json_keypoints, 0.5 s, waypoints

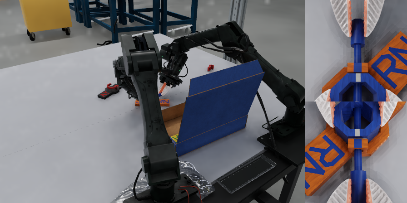R 472 -48 28, -11 66 -74, 99 16 0, 13. L 459 27 29, 13 -69 -71, -99 -16 -2, 44. Camera -404 589 625, 71 -48 -51, -56 -83 0
{"right": {"points": [484.5, -126.9, 117.7, 455.2, -50.4, 28.5, 488.0, -45.1, 28.4]}, "left": {"points": [443.7, 109.7, 114.3, 427.6, 21.8, 28.1, 490.4, 32.2, 29.2]}}

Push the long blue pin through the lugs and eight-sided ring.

{"right": {"points": [487.3, -137.0, 112.2, 463.3, -56.2, 26.3, 483.0, -52.9, 26.2]}, "left": {"points": [444.8, 111.1, 116.4, 433.7, 23.8, 30.6, 486.0, 32.9, 31.0]}}
